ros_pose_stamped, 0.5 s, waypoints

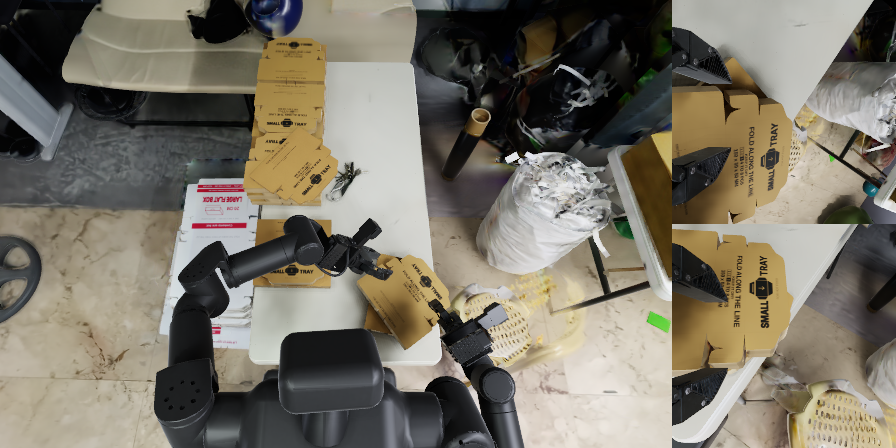R 256 -324 107, 45 4 -89, -75 -53 -40, 71. L 409 -161 110, 8 -67 -74, -83 -46 32, 71. Camera 60 -12 1241, 39 0 -92, 2 -100 1
right_pose: {position: {x: 0.2564, y: -0.3239, z: 0.1069}, orientation: {x: -0.852, y: 0.469, z: -0.192, w: 0.128}}
right_gripper: {position: 0.0714}
left_pose: {position: {x: 0.4089, y: -0.1609, z: 0.1104}, orientation: {x: 0.829, y: -0.426, z: 0.204, w: 0.300}}
left_gripper: {position: 0.0709}

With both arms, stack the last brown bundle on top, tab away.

right_pose: {position: {x: 0.2687, y: -0.3126, z: 0.0693}, orientation: {x: -0.850, y: 0.472, z: -0.193, w: 0.129}}
right_gripper: {position: 0.0699}
left_pose: {position: {x: 0.3918, y: -0.1728, z: 0.0715}, orientation: {x: 0.828, y: -0.429, z: 0.196, w: 0.302}}
left_gripper: {position: 0.0700}
